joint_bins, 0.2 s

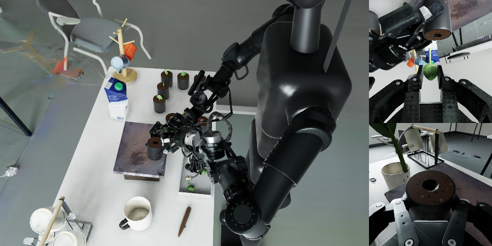R joints 36 -2 20 59 44 7 3, 437 57 132, 59 74 -31, 78 -62 0, 63. L joints -39 33 -28 -114 -58 27 -23, 385 54 242, 62 -59 -52, 75 64 18, 27. Camera 240 753 1057, 8 -67 -73, -99 -12 0

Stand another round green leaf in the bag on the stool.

128 128 128 128 128 128 128 151 128 120 126 149 128 116 137 74
